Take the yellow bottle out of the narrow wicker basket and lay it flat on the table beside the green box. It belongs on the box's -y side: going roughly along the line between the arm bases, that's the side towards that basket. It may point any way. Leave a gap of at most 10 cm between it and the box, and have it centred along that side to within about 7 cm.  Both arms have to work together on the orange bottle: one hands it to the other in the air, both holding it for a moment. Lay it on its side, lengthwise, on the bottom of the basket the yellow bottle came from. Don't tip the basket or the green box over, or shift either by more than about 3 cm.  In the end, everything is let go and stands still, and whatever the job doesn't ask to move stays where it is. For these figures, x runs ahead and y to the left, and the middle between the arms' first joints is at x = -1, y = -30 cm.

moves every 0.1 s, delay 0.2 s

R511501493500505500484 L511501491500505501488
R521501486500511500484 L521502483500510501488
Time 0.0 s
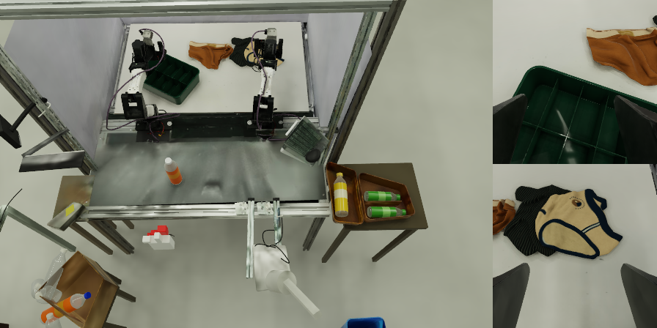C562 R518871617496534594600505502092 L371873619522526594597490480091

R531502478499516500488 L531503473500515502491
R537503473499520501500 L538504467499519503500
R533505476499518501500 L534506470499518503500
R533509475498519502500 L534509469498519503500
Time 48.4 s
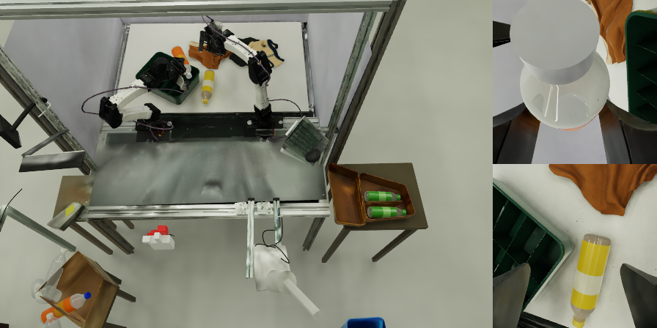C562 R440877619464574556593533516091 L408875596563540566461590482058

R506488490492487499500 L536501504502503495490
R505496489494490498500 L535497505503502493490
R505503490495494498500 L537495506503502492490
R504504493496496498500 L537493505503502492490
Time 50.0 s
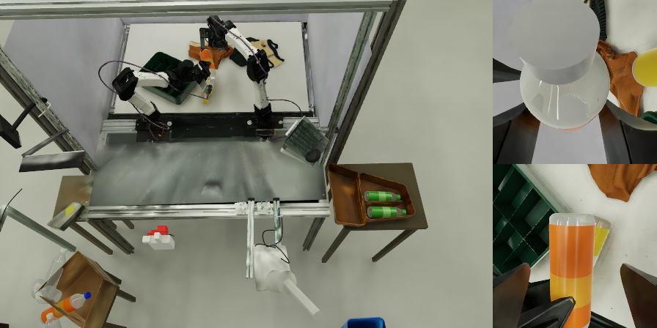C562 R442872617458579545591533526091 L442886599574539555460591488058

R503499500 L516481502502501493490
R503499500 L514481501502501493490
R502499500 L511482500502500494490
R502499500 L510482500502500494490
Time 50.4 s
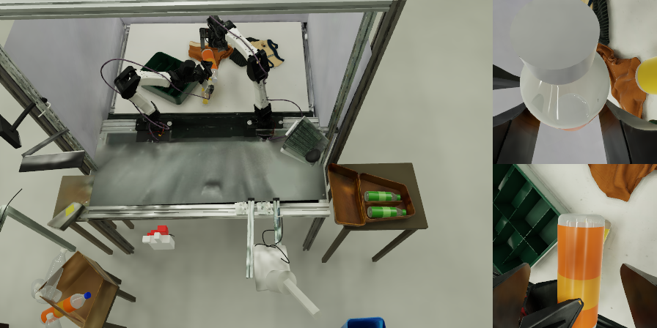C562 R442872616458579545591533526091 L444886599574538555461591489058

R502499500 L510482500501500494490
L509482501501500494490
L509483501501500494490
L509483501501500495490
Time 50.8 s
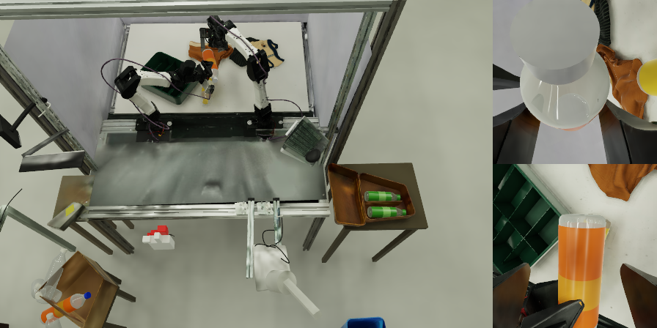C562 R442872616458579544591533526091 L444886599575538555462592489058

L509483501501500495490
L509483501501500495490
L508485500501500495490
L508486500501500495490
L507487500501500496490
L506489500501500496490
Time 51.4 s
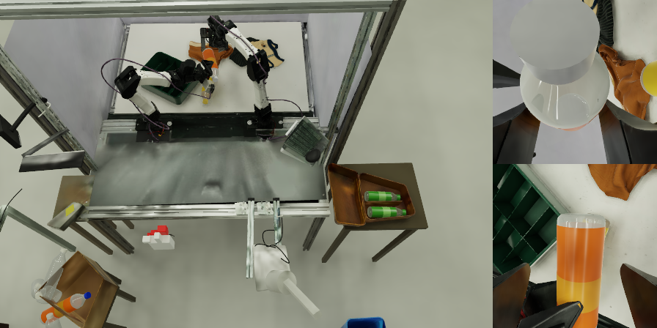C562 R442872616458579544591533526091 L445884599575537555463592489058

L506489500501500496490
L506490500501500496490
L506490500501500497490
L505490500501500497490
L505490500501500497490
L505490500501500497490
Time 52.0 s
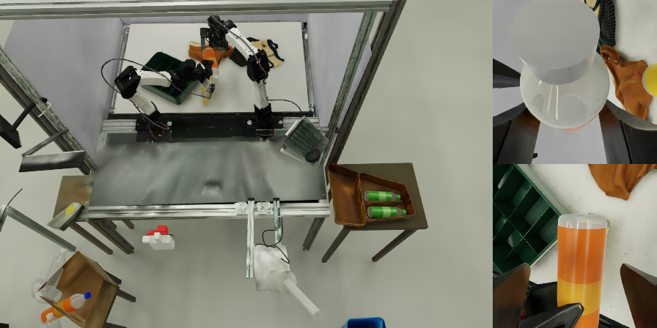C562 R442872616458579544591533526091 L445884599575536555463592490058

L505490500501500497490
L505490500501500497490
L505490500501500497490
L505491500501500497490
L503494501
L502497501
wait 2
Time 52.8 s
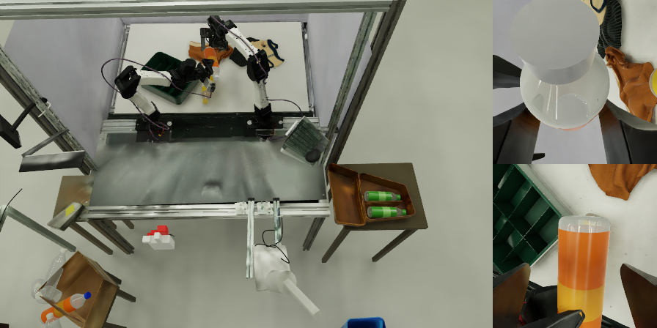C562 R442872616458579544591533526091 L446882599576534555465593490058

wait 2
R500508502
R500516504500502500500
R498523506
R497527507500503500500
R495521509501503501500
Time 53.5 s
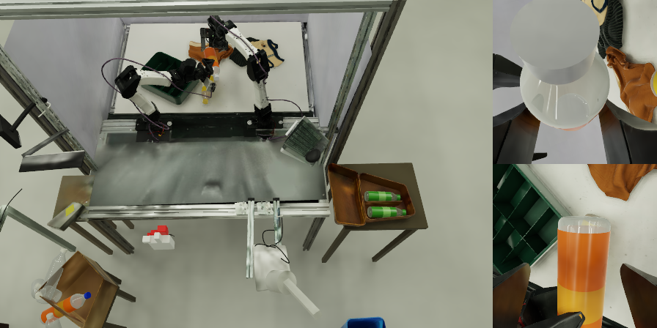C562 R442875617459580543591533526091 L446882599576534555466593490058

R494516510502503502500
R494514510501503502500
R494516509501503501500
R495517508
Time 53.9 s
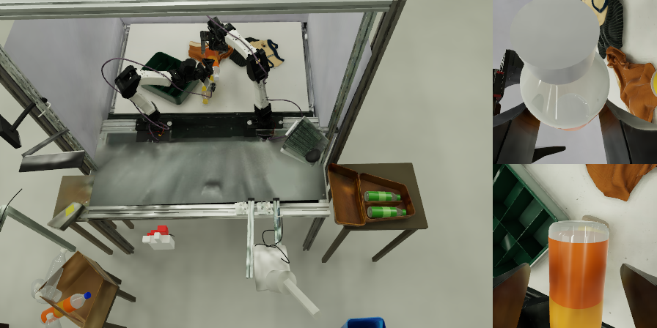C562 R441878618458580544591533526091 L446882599576534555466594491058

R495520508
R495521507
R495520507499503499500
R497517505499503499460
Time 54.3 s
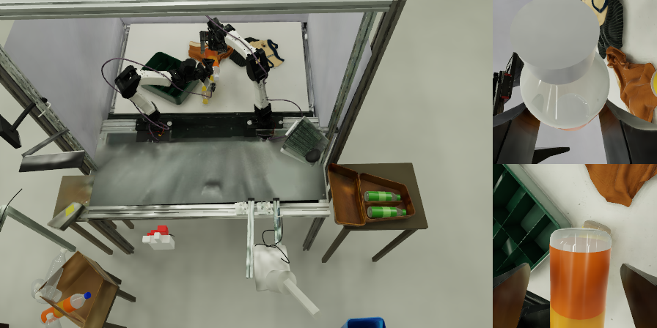C562 R440880619458579545590534526091 L446882599576534555466594490058

R498515504499503499460
R499514503499502499467
R497513501499502500490
R497513501499501500491
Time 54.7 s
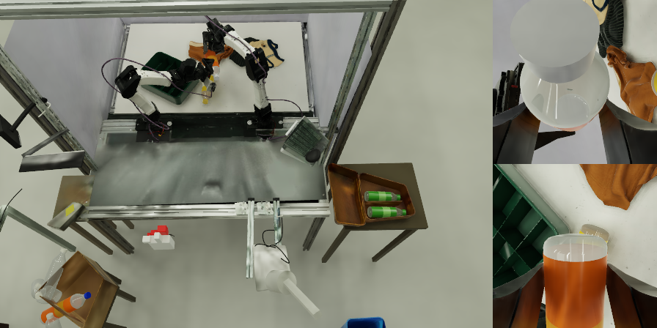C562 R440881620459579546591533525058 L446882599576533556466594491058

R497513501499502500491
R497512501
R498512501
R498512501
R497512501
R497512501
R497512501
R497512501
R497512501
R498511501
R499508502 L500498500
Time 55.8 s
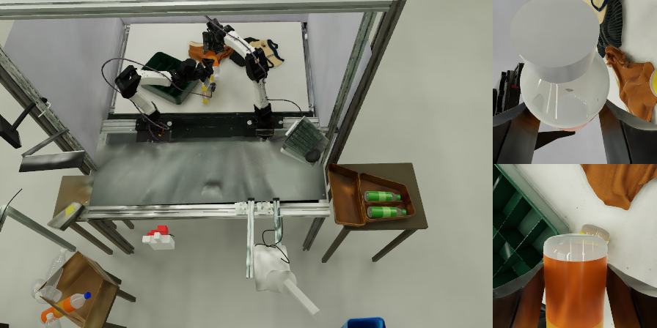C562 R440882620458579545591534525058 L446882599576534556466593489058

R501506502 L501496500
R501505503 L501495500
R501504503 L501495500
R501504502 L502495500
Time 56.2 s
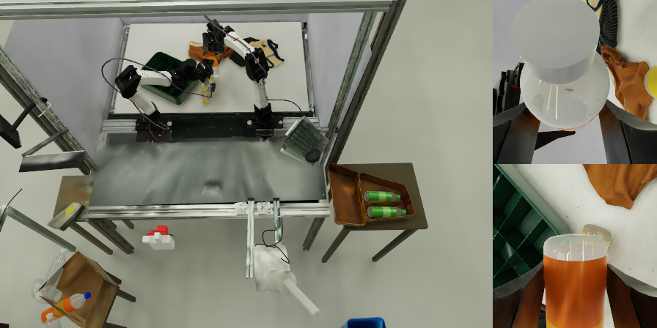C562 R439884620458579545591535524058 L446883599575536556465593488058

R501504502 L502495500
R501504502 L502495500
R501504502 L502494500
R501504502 L502495500
R501504502 L502495500
R501504502 L502495500
R501503502 L502494500
R501503502 L502494500
R501503502 L502494500
R501503502 L502494500
R501503502 L502494500
R501503502 L502494500
R501503502 L502494500
R501503502500500499514 L502494500
R501502502500500499513 L502494500
R502502501500500499511 L502494499
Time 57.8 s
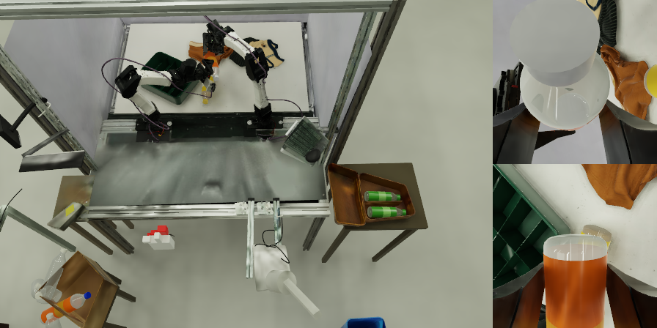C562 R439884621458579545591535523059 L445883599575536556465593488058

R501498497 L500502499
R500491496 L497508498496499502490
R500489495500497502500 L496509499496499502490
R500489495500497502500 L496509499496499502490
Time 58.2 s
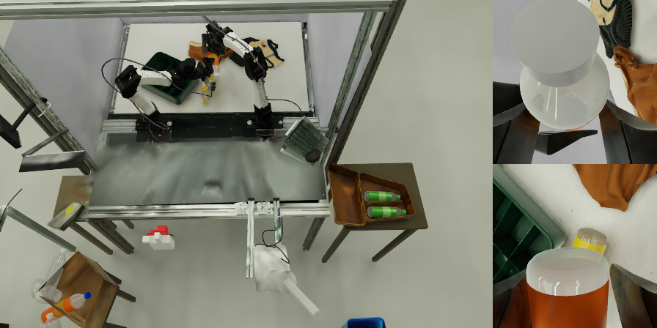C562 R440887622461580546592532521070 L447879600577530556467594494058

R499491495500497502500 L496509499496499502490
R498493495500497502500 L496510499496499502490
R498494495500497502500 L496510499496499502490
R498496494500497502500 L497509498496499502490
R498496494500497502500 L497509498496499502490
R498495494500497502500 L497509498496499502490
R498493494500497502478 L497507499496499501490
R499492494500497502478 L497506499496499501490
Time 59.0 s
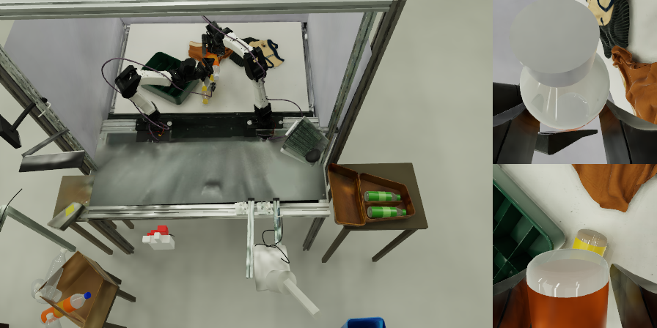C562 R439888622461580546592532521070 L447880600577532556466594493058

R499492494500497502482 L497505500497498500490
R500492495500498501491 L496504501497497500490
R500492495500498501491 L496503501497497500490
R500492495500498501491 L496503501497497500490
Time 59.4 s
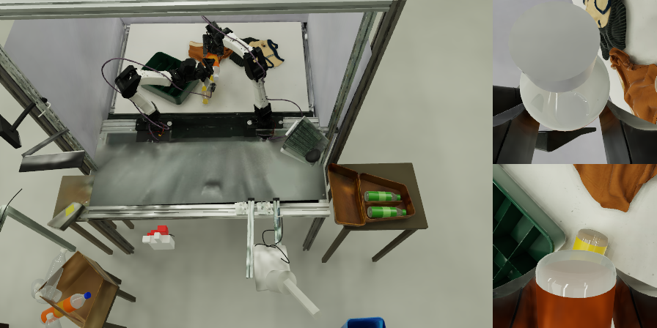C562 R439888622461580546592532521057 L447881599577532554466594493058

R500492495 L496504501497497500490
R500492495 L496504501498497500490
R500492495 L496503501498498500490
R500492495 L496503501498497500490
R500493495 L496504501497497500490
R500493495 L496504501497497500490
R500493495 L496504501497498500490
R500493496 L496503501498497500490
R500493496 L496503501498497500490
R500493496 L497504501497498500490
R500493496 L496504501497497500490
R500493496 L496504501497497500490
R500494496 L496504501497497500490
R499494497 L496504502497497500490
R498495497 L495505502497497501490
R497496498 L496505501497497501490
R497495498 L496505501497497501490
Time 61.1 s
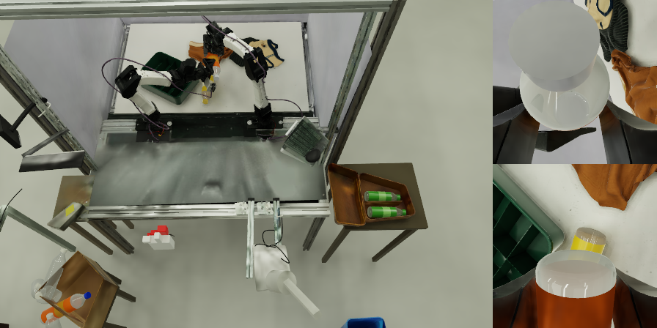C562 R440887622462580546592532521057 L448880599578532554466594493058

R497496498 L496506501497498501490
R497496498 L495506502497498501490
R497496498 L496506501497498501490
R497496498 L496506501497497501490
R497496498 L495506502497497501490
R497496499 L495506502497497501490
R497496499 L496506501497498501490
R497496499 L496506501497498501490
R497496499 L495506501497498501534
R497497499 L495506501497497501534
R497497500 L495507502497497501528
R500499504 L495509502496497502500
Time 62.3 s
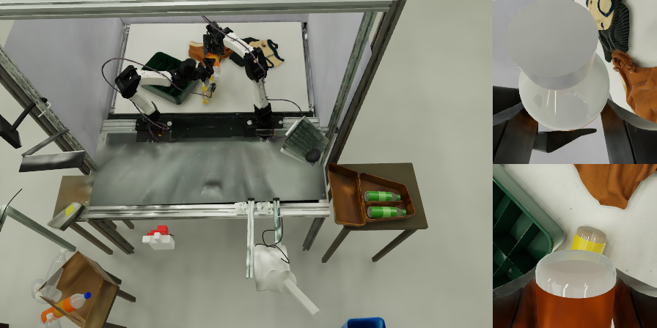C562 R439887620460580544592533523057 L448880598578531554467594494089

R501500507 L495510501496498503500
R502501507 L495511501496498503500
R502501508 L495511501496497503500
R502501508502502500490 L494511501496497503500
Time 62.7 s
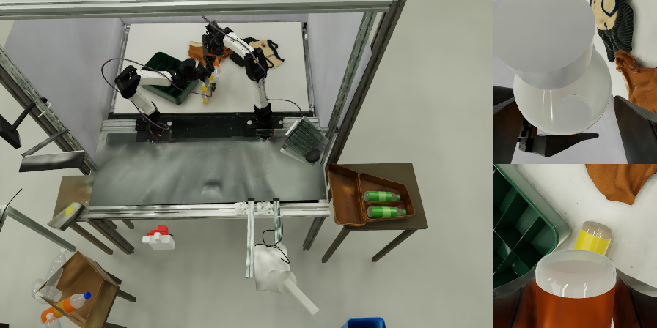C562 R439886619459580543591534524057 L448879598579530554468595495091

R502501508502502500490 L494511501496497503500
R502501508502502500490 L488508496496497503500
R503501508503502499490 L481504491496498503500
R512501515503502499490 L470499484496497503500
R521502522503502499490 L460503479494497505500
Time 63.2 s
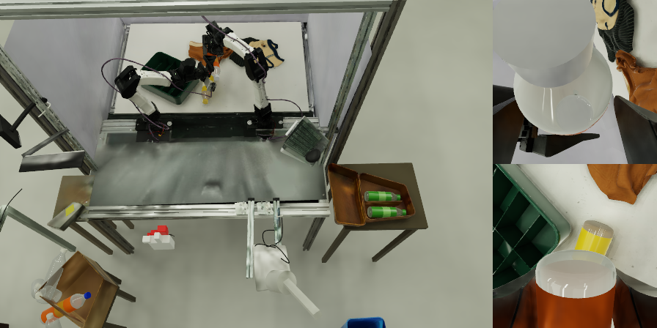C562 R439886619458580543591535524057 L447876598579527554470595496091

R522503523502503499490 L466514482493497508500
R533504518502509497490 L467521482492497510500
R540502509502513496490 L470530483491497512500
R538502503502513495490 L472537485490497514500
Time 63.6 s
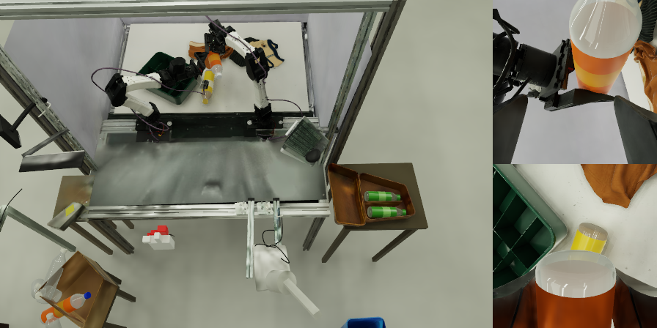C562 R443885622458580544591535524057 L439864593581519555477597500091

R547505500501517494490 L475534488490497512500
R551509501500520493490 L479535491490497512500
R558515500499523492490 L482537493490497512500
R548516503498520492490 L485537494491497512500
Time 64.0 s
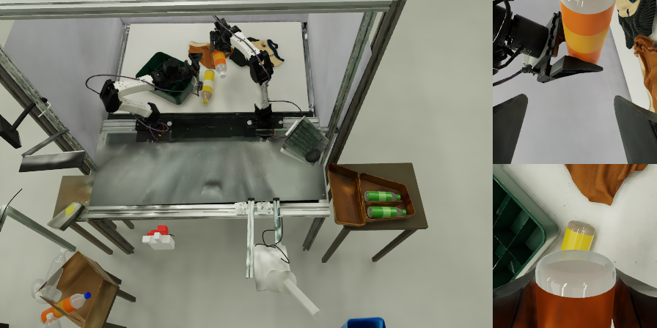C562 R452880620461578549592534518057 L433863588581521555476597499091

R548514502499520492490 L489536497491496511500
R549514501500521492490 L492537499491496510500
R556517497499523491490 L493537500491496510500
R548515499499521492490 L493535501491497510500
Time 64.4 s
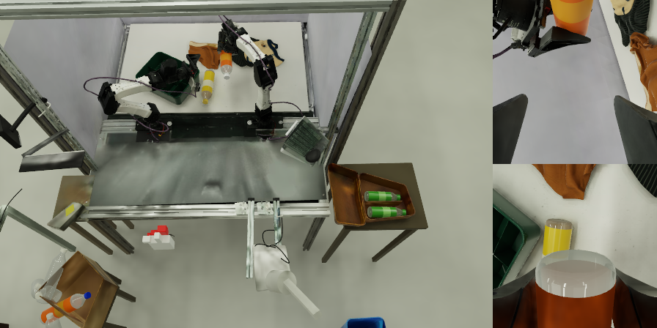C562 R463880618471579553595531506057 L431863587581523555474597499091

R548513500500521492490 L494535501491497510500
R550515499500522492490 L494535500492497509500
R558518495499524491490 L495533500492497509500
R548516498499520492490 L494533500492497509500
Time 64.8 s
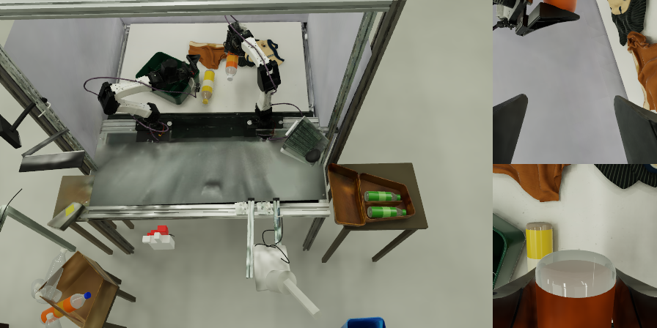C562 R474879615481579558596528494057 L431864587580524555473596498091

R547513497500521492490 L494533501492497509500
R548515496500521492490 L494533501492497508500
R556518492499524491490 L494533501492497509500
R561516489499526491490 L494533501492497509500
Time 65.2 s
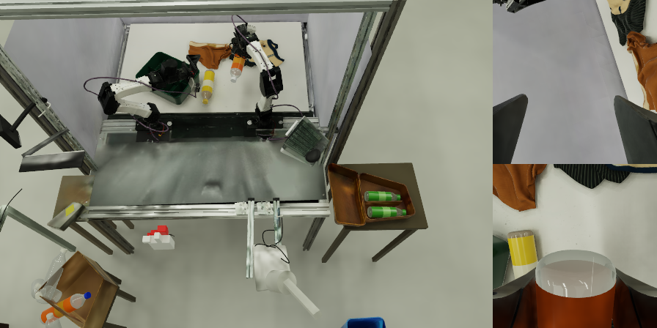C562 R485878612491578561595526481057 L431864587580524555473596498091

R561514489500526490490 L494533500492497509500
R559515488500526490490 L494533500492497508500
R559516487499526490490 L494533500492497508500
R559516485499526490490 L494533501492497508500
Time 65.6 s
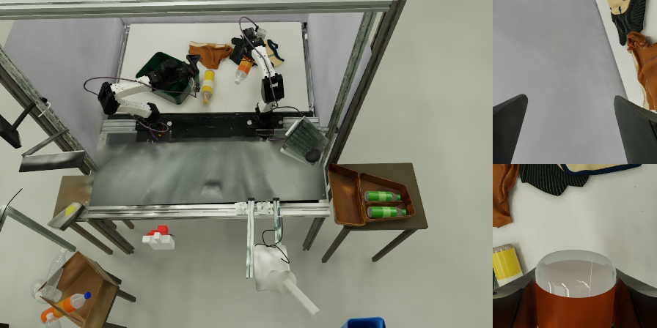C562 R500878608505577564590523464057 L431864587580524555473596498091

R556515486499525490490 L494533501492497509500
R556515484499526490490 L494533501492497509500
R556514482499526489490 L494533500492497508500
R553515483498525490490 L494533500492497508500
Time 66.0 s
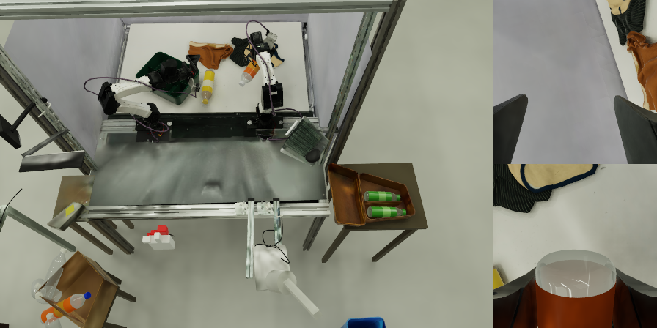C562 R513878602520574564583521449057 L431864587580524555473596498091

R554514480498526489490 L494533500492497509500
R554513479498527489490 L494533501492497509500
R550514480498525490490 L494533501492497509500
R550512478498526490490 L494533501492497508500
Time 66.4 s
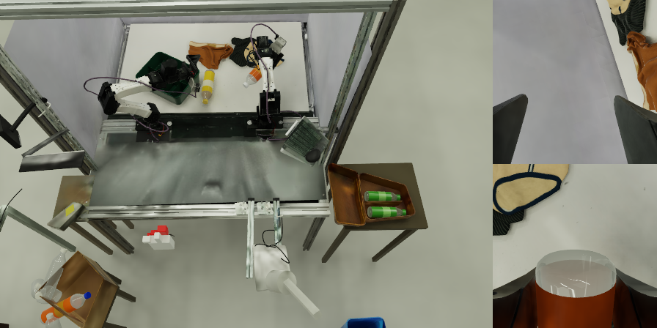C562 R525878597536571561574519435057 L431864587580524555473596498091

R551512476498527490490 L494533500492497508500
R546512479498524490490 L494533500492497508500
R546511476498525490490 L494533500492497509500
R547510473498526489490 L494533501492497509500
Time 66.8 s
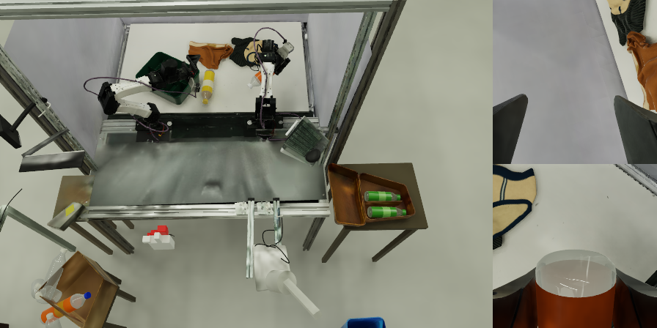C562 R536878590551567554560517422057 L431864587580524555473596498091

R542509478498524490490 L494533501492497508500
R544508475498525489490 L494533501492497508500
R544507474499526489490 L494533501492497509500
R540507478498524490490 L495533500492497509500
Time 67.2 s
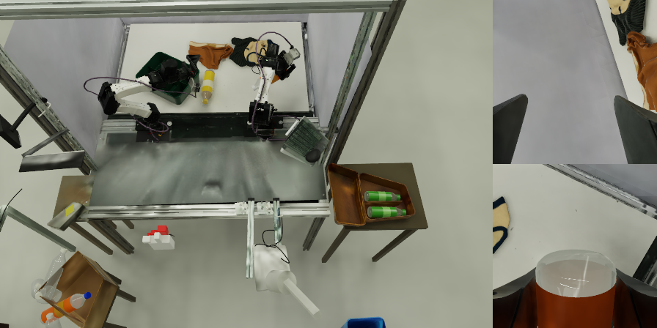C562 R545878583563563546547516413057 L431864587580524555473596498091

R541504474499525489490 L495533500492497509500
R542502473499526488490 L494533501492497508500
R537503477499523490490 L494533501492497508500
R538503472498525489490 L494533501492497508500
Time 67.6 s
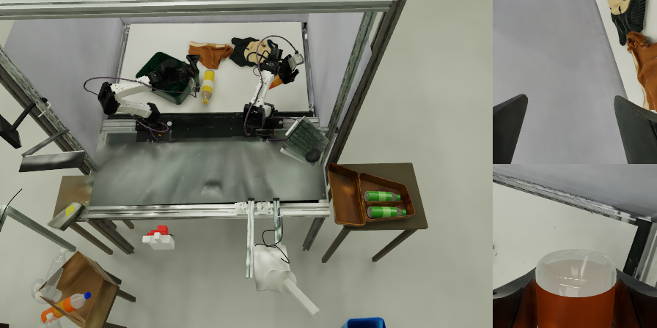C562 R553878575574558534531517406057 L431864587580524555473596498091

R537501470498525489490 L494533500492497509500
R533502474498522490490 L494533500492497509500
R534502468497524490490 L495530500493497508500
R533500466497525489490 L495527501494497507500
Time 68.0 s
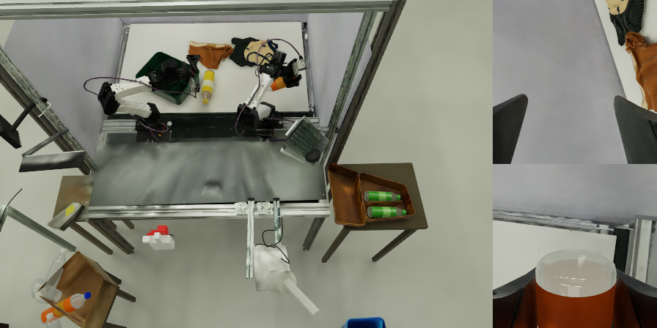C562 R560877567583552520513518402057 L430865587580525555472596497091

R529502471497522491490 L496526501494497507500
R528500465497524490490 L496525500494498506500
R527499462497525489490 L496524500494498506500
R524501466496522491490 L496523500494498506500
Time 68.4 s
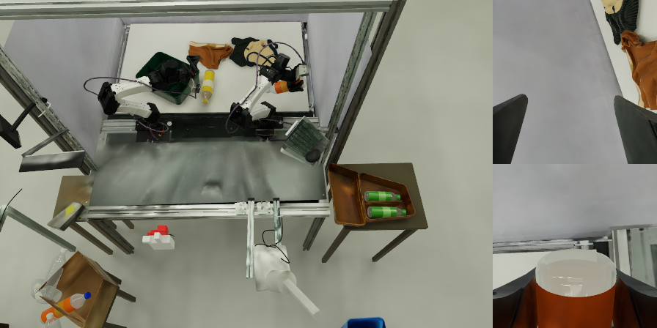C562 R566876559588546508498519402057 L430866587579526555471596496091

R522500460495524491490 L496523500494498506500
R521499458495524491490 L496523500494498506500
R518501461495522492490 L496523500494498506500
R516500455494524492490 L496523500494498506500
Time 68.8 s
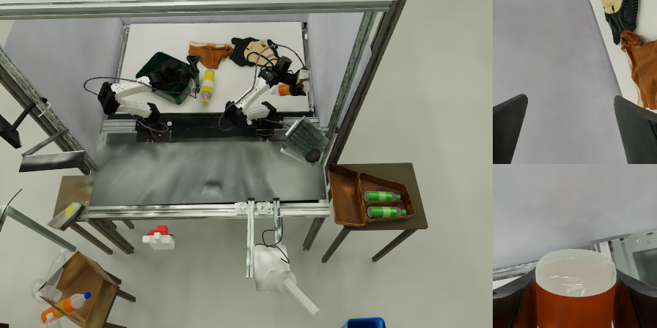C562 R570875549591540492483520404057 L430866587579526555471596496091

R514499454494524492490 L496523500494498506500
R513500459494522493490 L497521500495498506500
R511499454494524492490 L497515500497498504500
R510498454493524492490 L498508501498499502500
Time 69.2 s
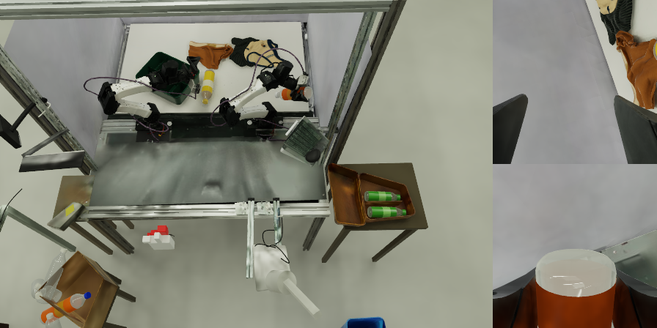C562 R572874537590533473465521409057 L429869586578530555469595493091

R509499458494522493490 L499504500
R507498454494523493490 L500502500
R507497453494523493490
R507499458494521494490
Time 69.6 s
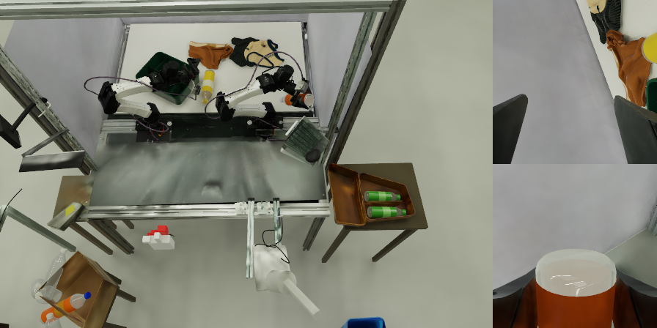C562 R572872526586526457451521415057 L429872587577533555467594491091

R507499457494520493490
R507498457494520492490
R507499460495518493490
R505497456495519492490
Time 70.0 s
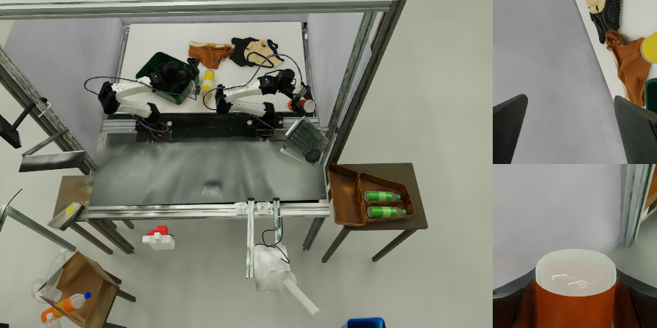C562 R572871514578519440437520425057 L429872587577533555467594490091

R506497455494518492490
R506501457495517493490
R504502455495518493490
R503499454494517491490
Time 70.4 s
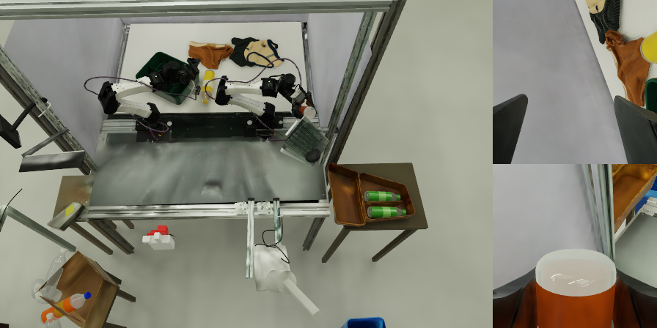C562 R571870501565511425425522438057 L429872587577533555467594490091

R501498455494517490490
R496499451494518490490
R495498452494516489490
R494497456494515489490
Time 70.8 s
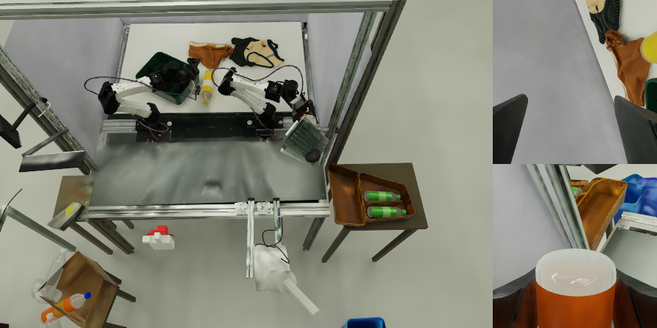C562 R570869489554504416418524449057 L429872587577533555467594490091

R492499460494513490490
R493499467494511490490
R492500470495510491490
R492500474495509492490
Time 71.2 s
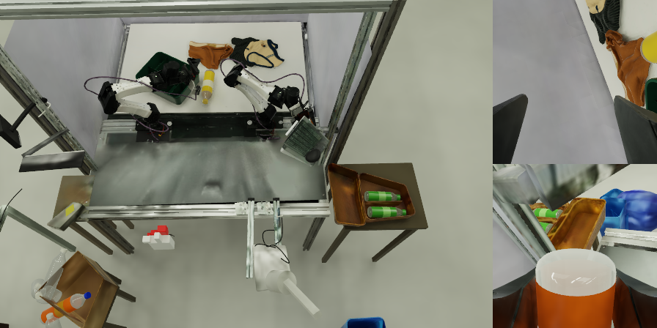C562 R569869478543498410414528458057 L429872587577533555467594490091

R493500478496508493490
R493503481497507494490
R492506483498507495490
R492508484499506496490
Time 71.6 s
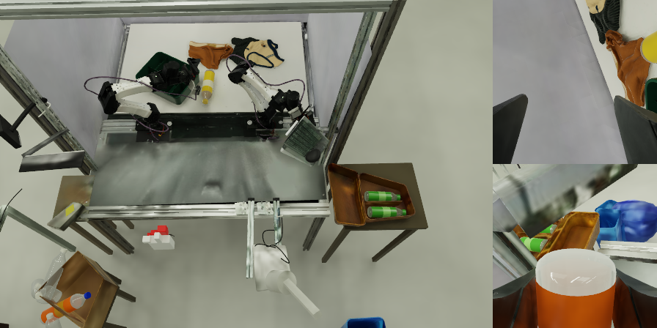C562 R568867472538492408413531462057 L429872587577533555467594490091

R492509484499506496490
R492510484499506496490
R493511486500506496490
R494512489500505497490
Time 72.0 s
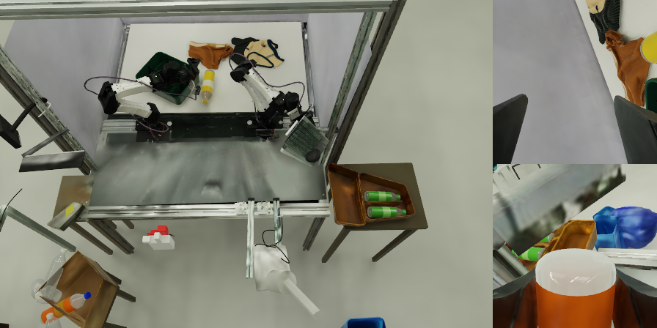C562 R566866469535489407413532464057 L429872587577533555467594490091

R495511492501504497490
R495511493501504497490
R495512493501504498490
R495513493501504498490
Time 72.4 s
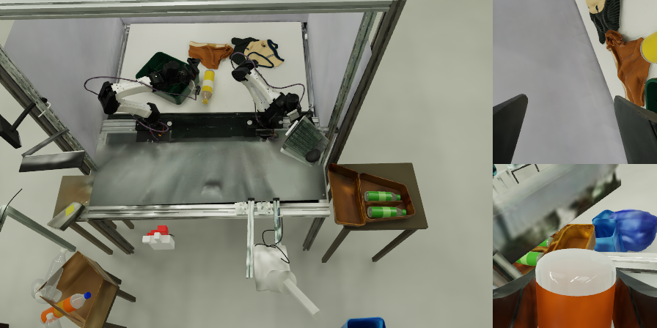C562 R566866468534488407413533464057 L429872587577533555467594490091

R495513493502504498490
R495514493502504499490
R495514493502504499490
R495514493502504499490
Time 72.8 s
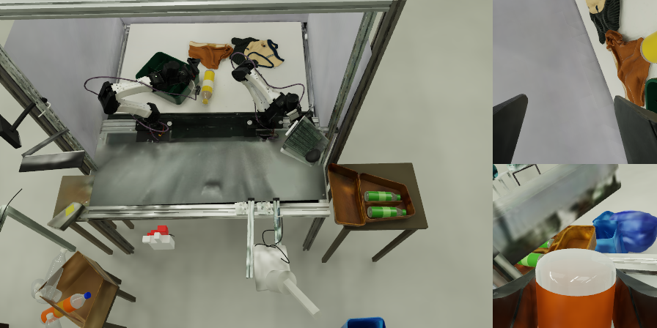C562 R566866468534487407413533464057 L429872587577533555467594490091

R495514493502504499490
R495514493502504499490
R495514493502504499490
R495513493502504499490
R496507496501503498490
R496499498500502497490
